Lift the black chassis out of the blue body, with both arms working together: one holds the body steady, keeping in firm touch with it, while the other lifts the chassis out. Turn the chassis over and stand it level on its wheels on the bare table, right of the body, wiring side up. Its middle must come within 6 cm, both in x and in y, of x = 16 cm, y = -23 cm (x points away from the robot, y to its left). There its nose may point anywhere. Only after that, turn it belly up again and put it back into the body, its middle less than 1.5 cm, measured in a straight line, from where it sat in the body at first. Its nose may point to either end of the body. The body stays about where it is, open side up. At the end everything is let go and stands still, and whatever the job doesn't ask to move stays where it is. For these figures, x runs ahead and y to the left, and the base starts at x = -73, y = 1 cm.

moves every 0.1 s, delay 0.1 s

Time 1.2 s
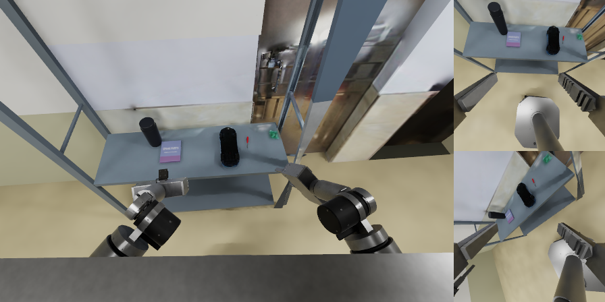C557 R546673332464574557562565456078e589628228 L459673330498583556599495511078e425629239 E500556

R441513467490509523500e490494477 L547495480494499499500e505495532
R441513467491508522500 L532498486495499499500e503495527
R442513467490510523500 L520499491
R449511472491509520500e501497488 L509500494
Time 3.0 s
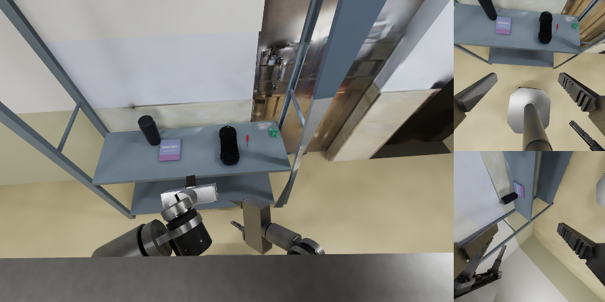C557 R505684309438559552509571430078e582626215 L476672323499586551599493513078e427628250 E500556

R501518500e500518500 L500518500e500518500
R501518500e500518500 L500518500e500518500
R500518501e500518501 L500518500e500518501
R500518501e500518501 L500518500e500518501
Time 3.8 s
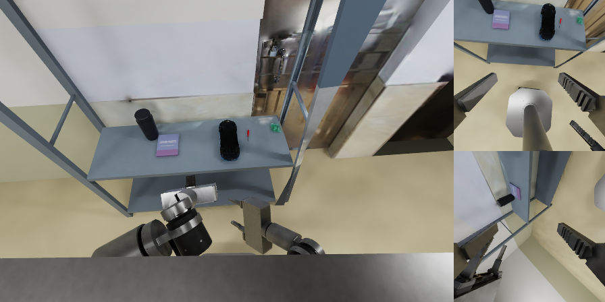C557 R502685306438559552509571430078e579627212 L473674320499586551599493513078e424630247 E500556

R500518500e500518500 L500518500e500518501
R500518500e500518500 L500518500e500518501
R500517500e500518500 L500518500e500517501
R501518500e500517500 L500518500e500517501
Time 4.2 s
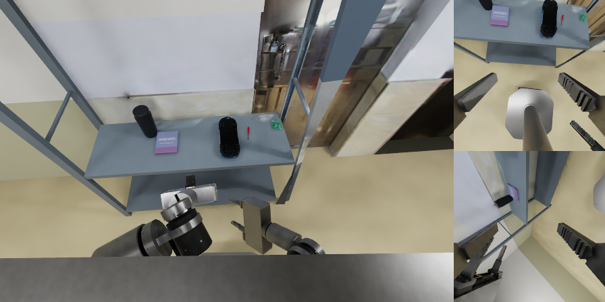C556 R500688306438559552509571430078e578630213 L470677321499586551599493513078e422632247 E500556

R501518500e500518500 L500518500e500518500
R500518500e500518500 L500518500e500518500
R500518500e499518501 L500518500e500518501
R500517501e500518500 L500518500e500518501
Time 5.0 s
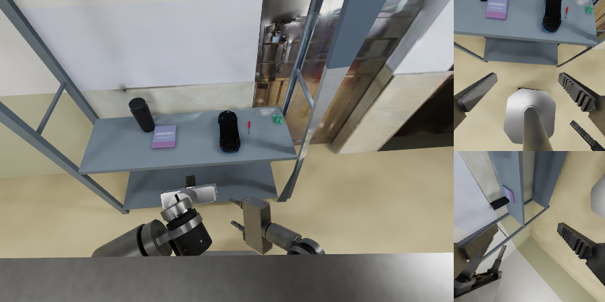C556 R500686310438559551510571430078e578628217 L471675325499586551599494514078e423631251 E500556

R500518500e500518501 L500518500e500517501
R500518500e500518500 L501518500e500517500
R500518500e500518500 L500518500e500518500
R500518500e500518500 L500518500e500518500
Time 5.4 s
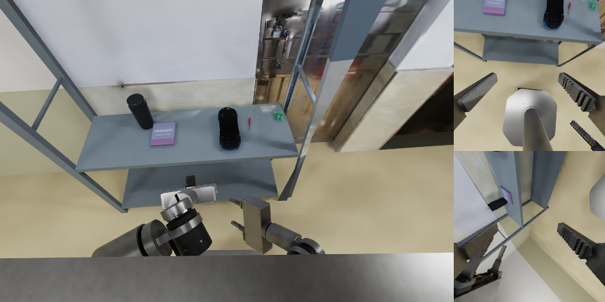C557 R505687310438559552509571430078e583629217 L476675325499586551599494513078e427631251 E500556

R500517501e500518500 L500518500e500518501
R500517500e500518500 L500518500e500518501
R500518500e500518500 L500518500e500518500
R500519500e500518500 L500518500e500518500
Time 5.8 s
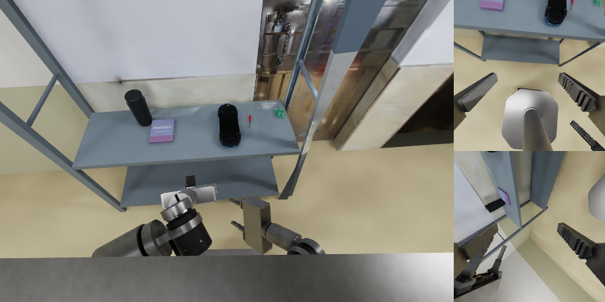C557 R503686308438559551509571430078e582628216 L474675323499586551599494514078e426630249 E500556

R500518500e500518500 L500518500e500518500
R501518500e500518500 L500519500e500518500
R501518500e500518500 L500519500e500518501
R500517500e499518500 L500518500e500517501
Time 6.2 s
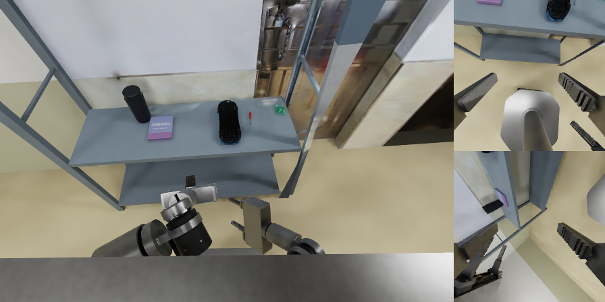C556 R501687309439559552509571430078e578629215 L472675324499586551599494512078e423631251 E500556

R500518500e499517501 L500517500e500517501
R500518500e500518501 L500518500e500517500
R500518500e500518501 L501518500e500518500
R500518501e499518501 L501518499e500518501
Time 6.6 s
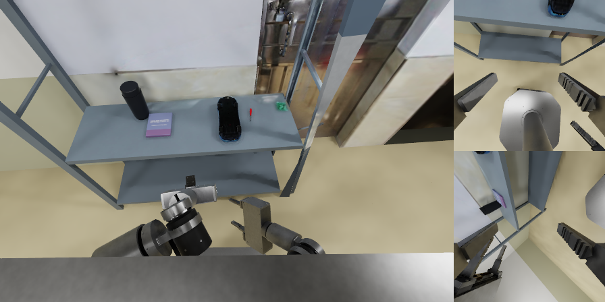C556 R501684310438559552509571430078e579626216 L472673324499586551599493513078e423629251 E500556

R500518501e499518500 L500518500e500518500
R500517500e500518500 L500518500e500518500
R500517500e500518500 L500518500e500518500
R500518500e500518500 L500518500e500518500
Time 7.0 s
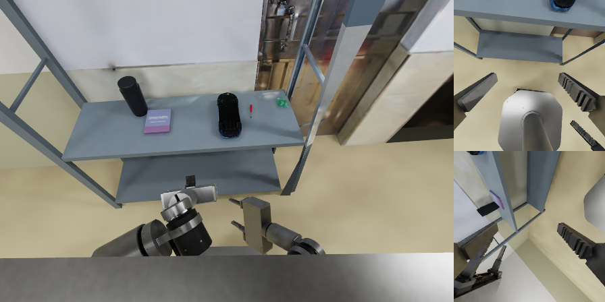C556 R503685311438559552509571430078e581627218 L473674325499586551599493513078e425629252 E500556

R500518500e500518500 L500518500e500518501
R500518500e500518500 L500518500e499518501
R500518500e500518500 L500518500e500518500
R500512500e500512500 L500512500e500512500
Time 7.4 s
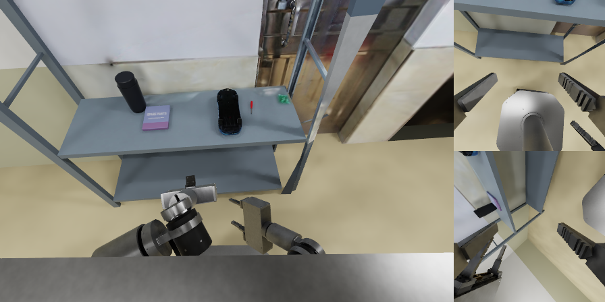C557 R499688307438559552509571430078e577629214 L470677322499586551599493513078e421631248 E500556

R500506500e500506500 L500506499e500506500
R500502500e500503500 L500503500e500503500
R500503500e500504500 L500503500e500504501
R500503500e499505500 L500503500e500505501
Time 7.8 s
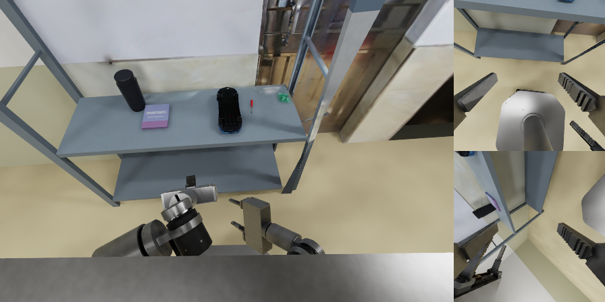C557 R503688307438559552509571430078e581630214 L474676321499586551599493513078e425632248 E500556

R500503500e499506499 L500503500e501506501
R500504501e500505500 L500505500e500505500
R500503500e500504500 L500503500e500504501
R500502500e499505499 L500503500e500505501
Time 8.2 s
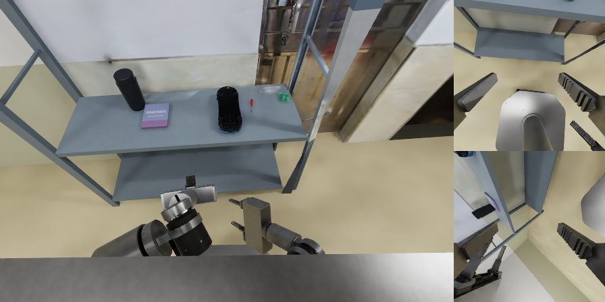C556 R504684311438559552509571430078e582625218 L474672326499586551599493513078e426628252 E500556

R500502500e499505499 L500503500e501505501
R500504500e500504500 L500504500e500504500
R500503500e500503500 L500503499e500503500
R500503501e500504500 L500503499e500504500
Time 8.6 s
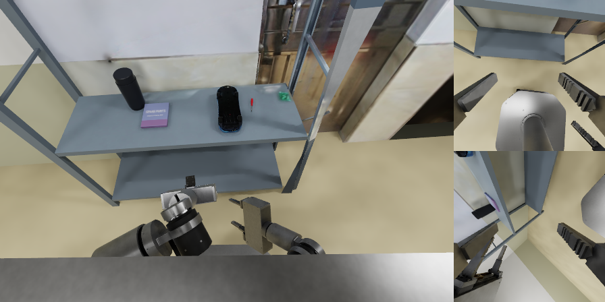C556 R504684311438559552509571430078e581625218 L474672326499586551599494513078e426628252 E500556

R500503500e499505500 L500503500e501505501
R500503500e499506499 L500503500e501505501
R500503501e500505500 L500505500e500504501
R501503500e500503500 L501503500e500503501
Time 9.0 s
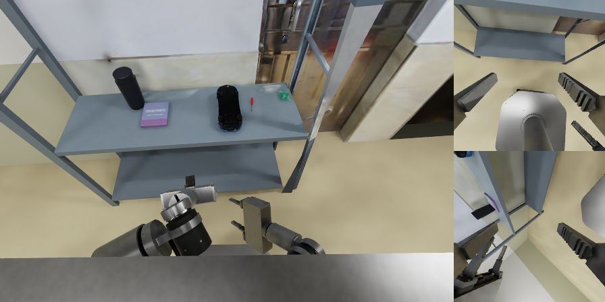C557 R500685311438559552509571430078e578627218 L471674326499586551599494513078e422629253 E500556

R501503500e500504499 L500503500e501504501
R500503500e499505500 L500503500e501505500
Re499505499 Le501505501
Re499503500 L500502500e500503501
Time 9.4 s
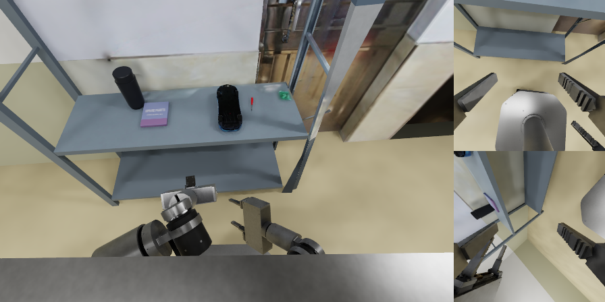C557 R500686311438559552509571430078e578627218 L470675326499586551599494513078e422629253 E500556

Re500501500 Le500501500
Re500501500 Le500501500
Re500501500 Le500501501
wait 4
B505499499
B510499499
B515498499
B518497498
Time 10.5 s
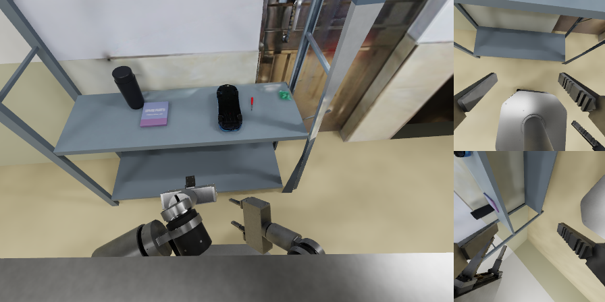C557 R500685312438559552509571430078e578627219 L471674327499586551599494513078e422629254 E500556

B520497499
B520496499
B520496499
B520496498
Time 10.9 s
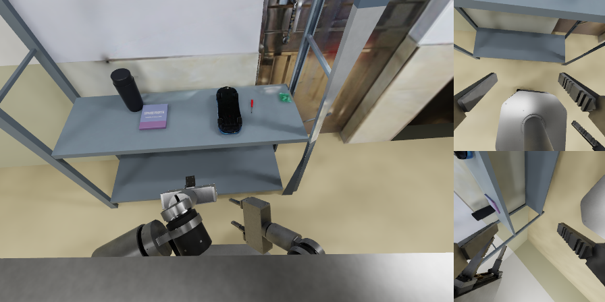C557 R503686313438559552509571430078e580627219 L473674327499586551599494513078e424630254 E500556

B520496498
B520496498
B520496498
B520496498
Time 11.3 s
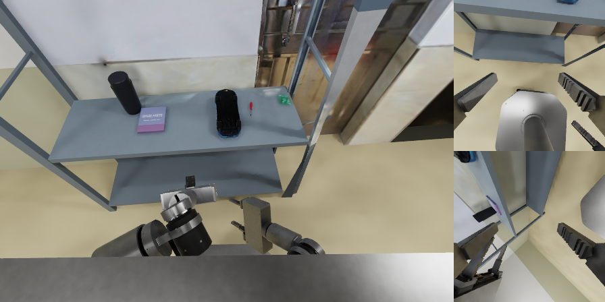C556 R499684313438559552509571430078e577625220 L469673327499586551599494513078e421628254 E500556

B520496499
B520496499
B521496498
B521496498
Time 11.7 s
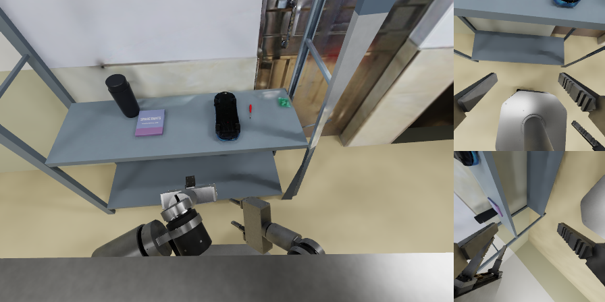C556 R507687310438559552509571430078e585628216 L477675324499586551599494513078e429631251 E500556

B521497498
B520497498
B520497498
B520496499
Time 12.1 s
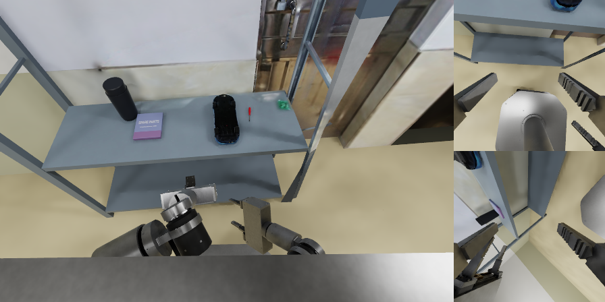C556 R497684312438559551510571430078e576626219 L468673326498586551599494514078e420628253 E500556

B520496499
B520496499
B520496498
B520496498
